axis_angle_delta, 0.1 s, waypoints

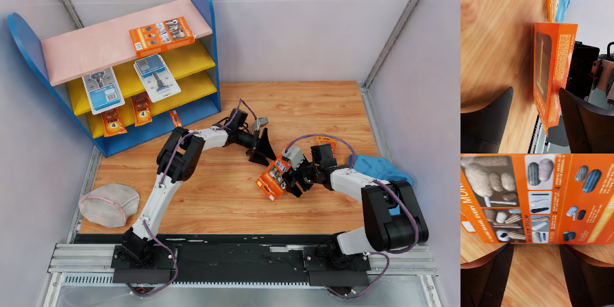R 264 -197 21, 36 52 -78, 78 -62 -5, 71. L 350 -115 41, -26 -91 -31, -18 -27 95, 69. Camera -159 2 961, 50 3 -86, 1 -100 -3

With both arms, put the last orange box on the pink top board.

right position: 1.1 0.3 1.0; rotation: 0.39 -0.92 0.01 3.6; gripper: 7.0
left position: -0.6 -0.4 1.5; rotation: -0.63 0.76 -0.16 4.7; gripper: 7.0
